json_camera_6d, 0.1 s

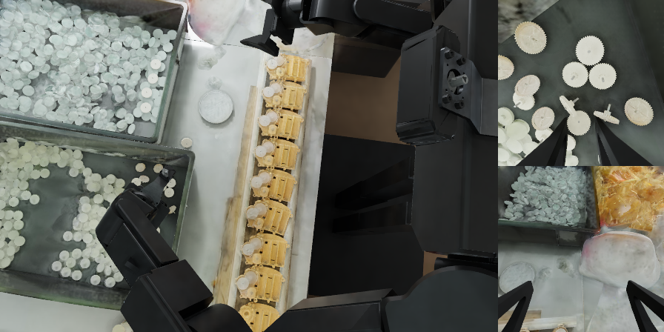R 3 -303 815, -80 -12 58, 18 -98 5, 99. L -230 91 916, -6 2 100, 80 59 3, 28. Base. Camera 931, 0 -19 -98
{"right": {"position": [0.003, -0.303, 0.815], "rotation": [-0.568, -0.140, -0.811, 0.177, -0.983, 0.046], "gripper": 0.099}, "left": {"position": [-0.230, 0.091, 0.916], "rotation": [0.591, -0.805, 0.054, 0.804, 0.593, 0.034], "gripper": 0.028}, "base": [0.000, 0.000, 0.000]}

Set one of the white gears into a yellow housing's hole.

{"right": {"position": [0.003, -0.303, 0.815], "rotation": [-0.570, -0.141, -0.810, 0.177, -0.983, 0.047], "gripper": 0.099}, "left": {"position": [-0.228, 0.087, 0.917], "rotation": [0.588, -0.807, 0.056, 0.807, 0.590, 0.036], "gripper": 0.029}, "base": [0.000, 0.000, 0.000]}
